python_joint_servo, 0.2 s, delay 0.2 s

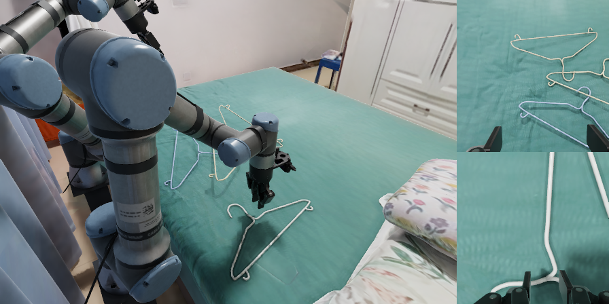R joints -76 -96 -127 -48 90 20, 445 -279 62, -1 0 -100, -11 -99 0, 33. L joints -45 -54 -109 -86 71 41, 373 308 432, 47 1 -88, -1 -100 -1, 88. Camera -20 -804 745, 45 69 -57, 84 -55 0
right.servo_j([-1.334, -1.668, -2.222, -0.833, 1.576, 0.342])
right.gripper.move(0.033)
left.servo_j([-0.792, -0.934, -1.908, -1.501, 1.242, 0.723])
left.gripper.move(0.088)

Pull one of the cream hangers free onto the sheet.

right.servo_j([-1.142, -1.793, -1.934, -1.068, 1.594, 0.207])
